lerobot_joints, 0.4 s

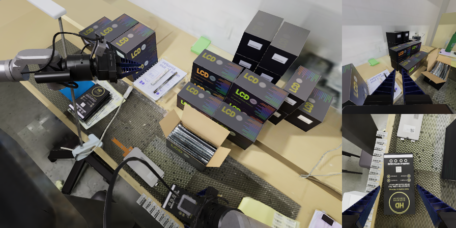R joints -23 -85 50 -109 82 -50 7, 229 -287 32, -9 44 -90, 98 20 0, 103. L joints -11 64 -26 -115 -17 -1 19, 467 145 240, 76 -64 -12, -64 -77 0, 19. Camera 176 -238 749, 37 30 -88, 63 -78 0
{"right_j1.pos": -23.2, "right_j2.pos": -84.9, "right_j3.pos": 49.8, "right_j4.pos": -109.0, "right_j5.pos": 81.9, "right_j6.pos": -49.8, "right_j7.pos": 6.5, "right_grip.pos": 100, "left_j1.pos": -10.6, "left_j2.pos": 63.5, "left_j3.pos": -26.3, "left_j4.pos": -115.0, "left_j5.pos": -16.8, "left_j6.pos": -0.8, "left_j7.pos": 19.3, "left_grip.pos": 19}

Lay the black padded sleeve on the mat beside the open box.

{"right_j1.pos": -22.8, "right_j2.pos": -82.5, "right_j3.pos": 50.6, "right_j4.pos": -106.8, "right_j5.pos": 83.3, "right_j6.pos": -49.2, "right_j7.pos": 5.9, "right_grip.pos": 98, "left_j1.pos": -10.6, "left_j2.pos": 63.5, "left_j3.pos": -26.3, "left_j4.pos": -115.0, "left_j5.pos": -16.8, "left_j6.pos": -0.8, "left_j7.pos": 19.3, "left_grip.pos": 20}
